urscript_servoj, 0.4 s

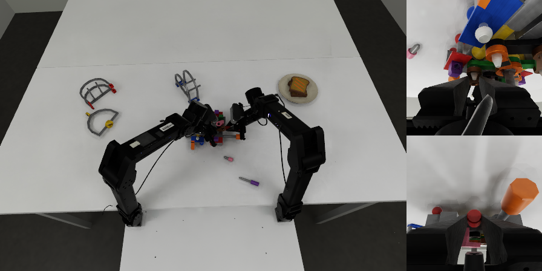R joints 14 107 80 -49 -37 -65, 351 -99 35, 4 65 -76, -100 7 0, 20. L joints -39 102 75 -24 18 20, 319 -40 66, 27 -62 -74, 92 39 1, 16. Camera -170 9 908, 49 0 -87, -3 -100 -2
servoj([0.2400, 1.8629, 1.3932, -0.8488, -0.6423, -1.1417]) # right
rq_move(197) # right
servoj([-0.6752, 1.7875, 1.3101, -0.4231, 0.3076, 0.3514]) # left
rq_move(210) # left

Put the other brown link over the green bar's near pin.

rq_move(255) # right
servoj([-0.7107, 1.7727, 1.2714, -0.3697, 0.1972, 0.2159]) # left
rq_move(255) # left
